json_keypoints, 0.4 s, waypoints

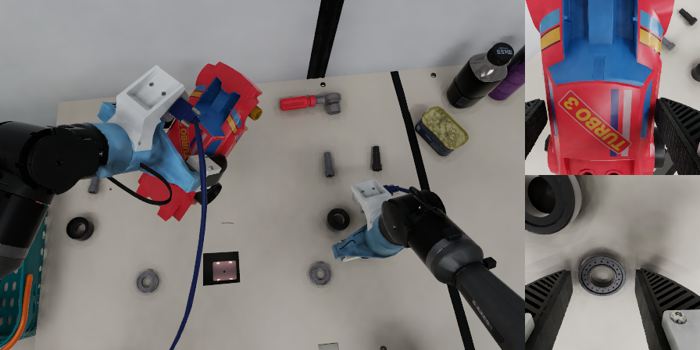R 246 -249 17, -3 -1 -100, 15 -99 0, 55. L 409 41 228, 39 -44 -81, -73 -68 2, 94. Camera 169 -44 723, 33 -3 -94, -11 -99 -1
{"right": {"points": [249.8, -248.0, 136.5, 240.2, -211.8, 16.5, 251.5, -286.0, 16.7]}, "left": {"points": [362.6, 93.4, 325.1, 367.7, 1.8, 229.0, 451.1, 79.3, 227.1]}}

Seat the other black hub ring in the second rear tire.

{"right": {"points": [250.9, -246.4, 136.5, 241.7, -211.6, 16.5, 253.1, -282.7, 16.7]}, "left": {"points": [362.5, 93.4, 325.2, 382.3, 15.3, 228.9, 436.6, 65.7, 227.6]}}
